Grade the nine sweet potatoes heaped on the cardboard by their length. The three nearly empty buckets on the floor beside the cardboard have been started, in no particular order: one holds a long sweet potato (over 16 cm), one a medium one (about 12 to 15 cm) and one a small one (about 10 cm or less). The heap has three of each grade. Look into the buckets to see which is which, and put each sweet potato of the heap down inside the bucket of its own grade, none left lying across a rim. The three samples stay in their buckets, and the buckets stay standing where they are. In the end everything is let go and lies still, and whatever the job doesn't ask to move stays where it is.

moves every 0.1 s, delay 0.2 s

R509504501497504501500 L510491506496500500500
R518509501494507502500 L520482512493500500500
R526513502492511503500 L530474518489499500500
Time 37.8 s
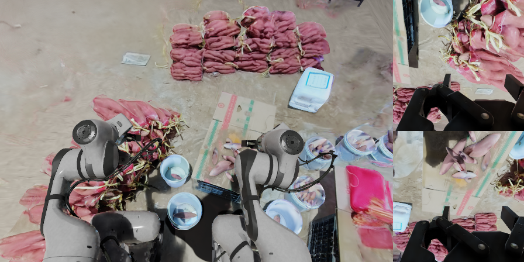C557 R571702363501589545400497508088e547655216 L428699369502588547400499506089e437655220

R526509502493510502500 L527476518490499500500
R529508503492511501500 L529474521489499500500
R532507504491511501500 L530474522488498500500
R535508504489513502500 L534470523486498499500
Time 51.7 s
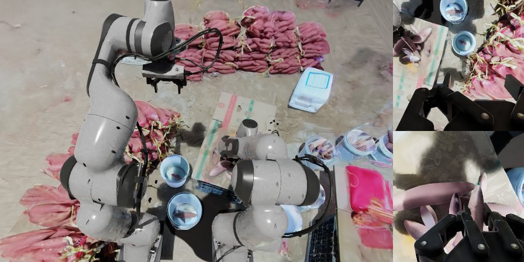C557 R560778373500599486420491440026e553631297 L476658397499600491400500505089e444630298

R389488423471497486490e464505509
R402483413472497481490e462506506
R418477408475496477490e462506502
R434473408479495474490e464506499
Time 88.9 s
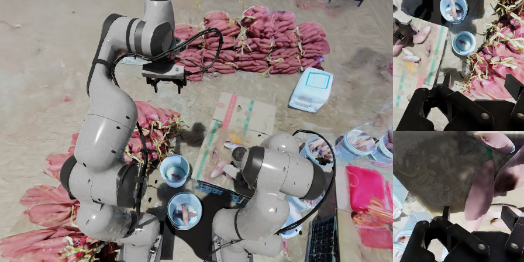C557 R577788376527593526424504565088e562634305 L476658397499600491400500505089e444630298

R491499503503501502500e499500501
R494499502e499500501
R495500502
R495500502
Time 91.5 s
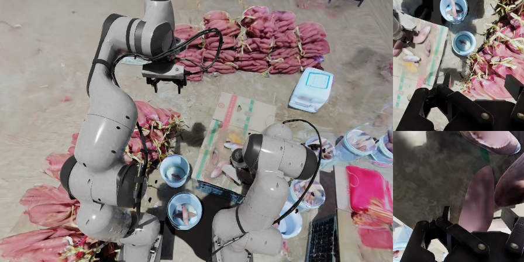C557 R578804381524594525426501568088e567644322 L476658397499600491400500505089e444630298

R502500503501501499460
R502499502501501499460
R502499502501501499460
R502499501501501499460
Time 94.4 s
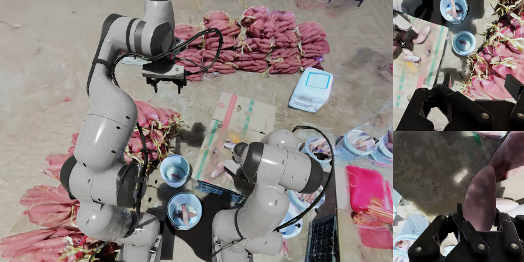C557 R578789382525593526427500568049e563636310 L476658397499600491400500505089e444630298

R500502501
R500502501
R500502501
R500502501
R500502501
R500502501
R500502501
R500502501
R500502501
R500502501
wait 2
R501500502
R501500502
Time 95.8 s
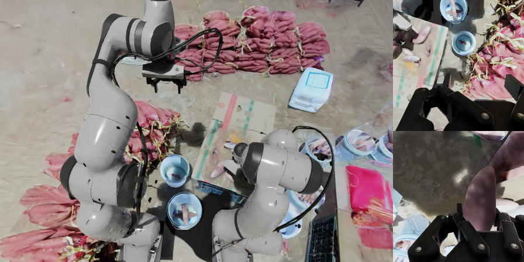C557 R578789382524593526427500568049e563636309 L476658397499600491400500505089e444630298

R501500502
hold
hold
hold
hold
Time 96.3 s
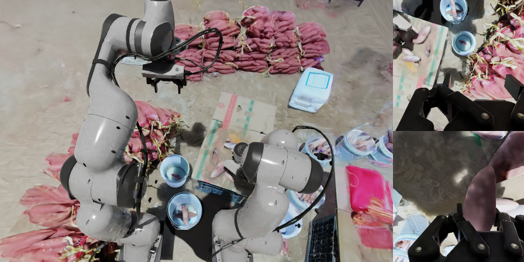C557 R578789382524593526427500568049e563636310 L476658397499600491400500505089e444630298

R499499501e499500500
R498498503500498498490e498499499
R496496507499497496490e495499499
R493494510499494494490e491498499
R490492514497493491490e487497498
R487489515496491489490e484496496
R484486515495490487490e481495494
R480483513494488486490e479494491
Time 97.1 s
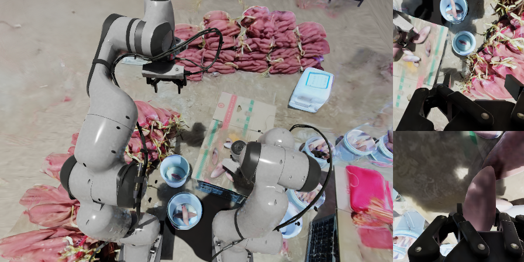C557 R575788386527593526423505563049e561636310 L476658397499600491400500505089e444630298

R476480510492487485490e477493488
R472478505490485485490e476492484
R468476499487484485490e476491482
R463476492485483486490e477491479
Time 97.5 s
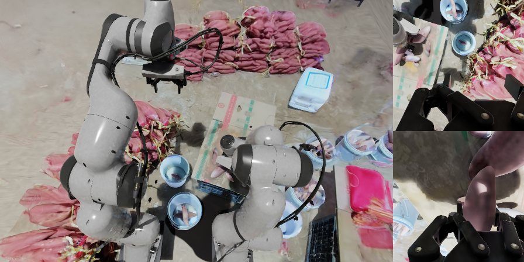C557 R567786391534591523417519552049e555636310 L476658397499600491400500505089e444630298

R459476483482483487490e478491478
R455477475480482489490e479491476
R451478466478481491490e481491475
R448479457476480493490e483492474
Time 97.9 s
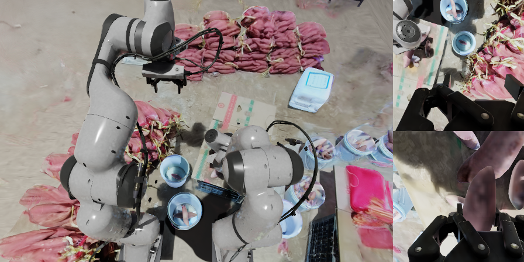C557 R555782390540590516412533535049e549634308 L476658397499600491400500505089e444630298

R447479448474479495490e485492473
R446479440472479497490e488492473
R445479433470478499490e490493473
R446479428470478501490e493493473
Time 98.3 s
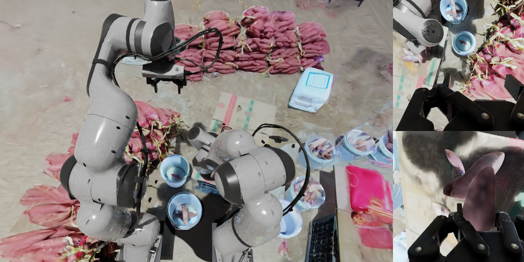C557 R534778376542591501409542504049e542633302 L476658397499600491400500505089e444630298

R448478424469478503490e495494474
R451478421470478505490e498494475
R454476420470479506490e500495476
R458476421472480507490e501495478
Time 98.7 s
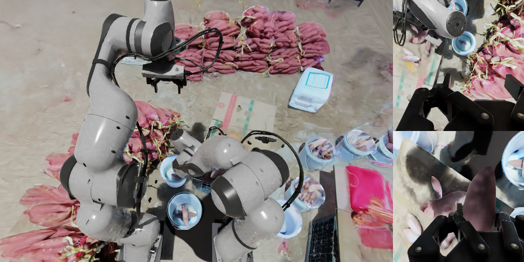C557 R515774356540590483411535471049e538632296 L476658397499600491400500505089e444630298

R464475424473481507490e503495479
R470475430476482507490e504496481
R476476437478485506490e504496484
R482477446481487505490e505497486
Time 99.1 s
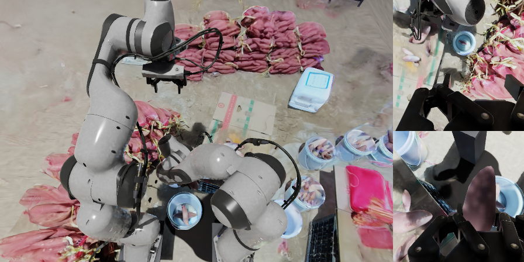C557 R503771336537587469416518449049e537631292 L476658397499600491400500505089e444630298

R488480457485491503490e505497489
R495483469489494502490e506498491
R500486481493497500490e506498493
R504488488496499499490
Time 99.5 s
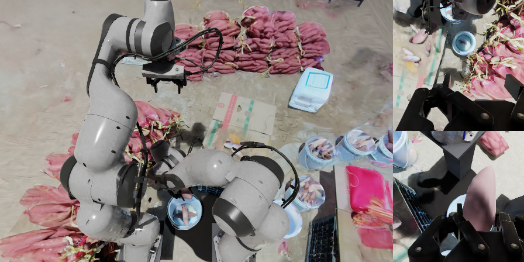C557 R494767321536584459423502436049e537630289 L476658397499600491400500505089e444630298

R506489492497500499490
R506489493497501498490
R506489492497501498490
R506489492497501498490
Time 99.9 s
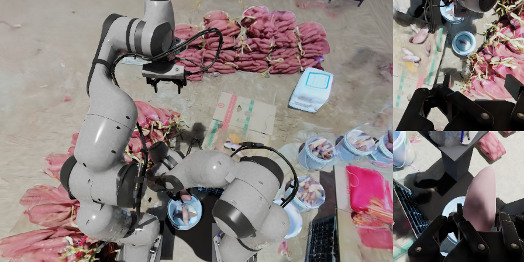C557 R494766320536583459425500434049e537630288 L476658397499600491400500505089e444630298

R505491494
R503494496
R502497498
hold
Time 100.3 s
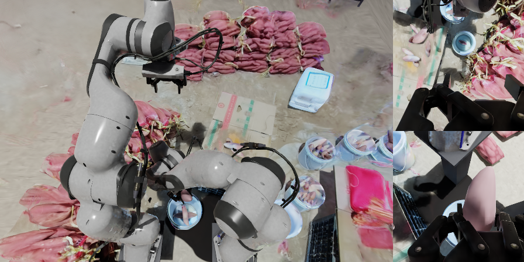C557 R495764319537582456424500435049e538630288 L476658397499600491400500505089e444630298

hold
R501502499
R501502499
R501502499
R501502499
R501502499
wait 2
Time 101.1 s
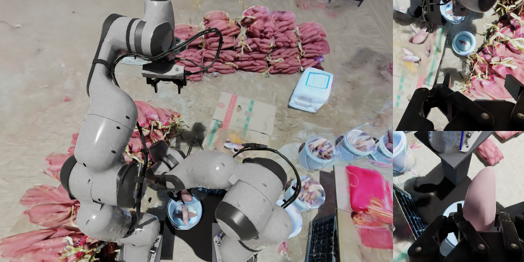C557 R495763318537582456424500435049e538630287 L476658397499600491400500505089e444630298

hold
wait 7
R499516501501501500490
R499531500501502500490
R499544499501503500490
